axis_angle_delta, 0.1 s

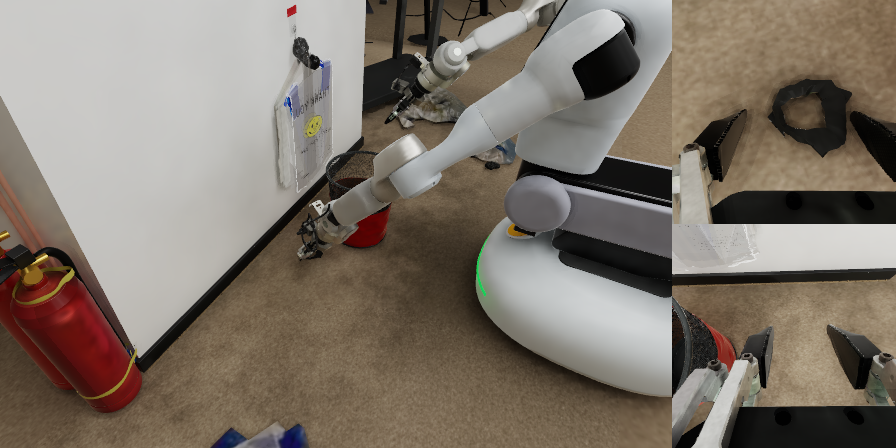R 536 -229 326, 59 1 -81, 1 -100 0, 48. L 594 214 8, 47 -16 -87, -32 -95 0, 88. Camera 8 1025 983, 39 -65 -65, -86 -51 0

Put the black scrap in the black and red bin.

right position: 0.0 0.0 0.0; rotation: 0.80 0.12 -0.58 0.1; gripper: 5.0
left position: -0.2 0.0 -0.5; rotation: 0.94 0.19 -0.30 0.2; gripper: 8.9
